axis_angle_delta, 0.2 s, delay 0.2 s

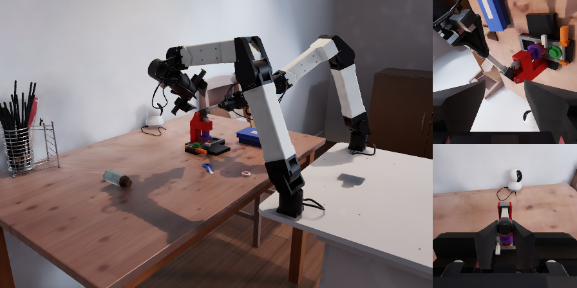R 416 11 187, 94 -8 -33, -10 -99 -4, 21. L 419 146 226, 15 -83 -54, 33 56 -76, 44. Camera -343 1109 502, 55 -77 -33, -81 -58 1

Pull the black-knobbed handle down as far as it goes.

right position: 0.1 0.1 -0.2; rotation: -0.37 0.87 0.33 4.7; gripper: 1.1
left position: 0.0 0.0 0.0; rotation: -0.31 0.94 0.12 0.1; gripper: 4.5
